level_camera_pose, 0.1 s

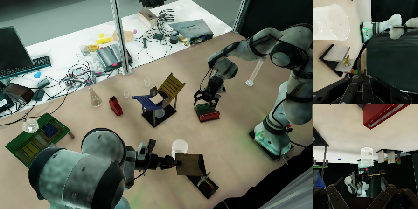R 267 984 706, -53 34 -78, 83 0 -56, 88. L 107 962 352, 98 21 0, 21 -98 4, 6. Camera 1154, 0 80 60, 100 0 0
R567746427447534422583500444088 L527740338598521500521402504006

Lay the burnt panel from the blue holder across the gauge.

R567746427448534422583500444088 L532745340599512501512401502000
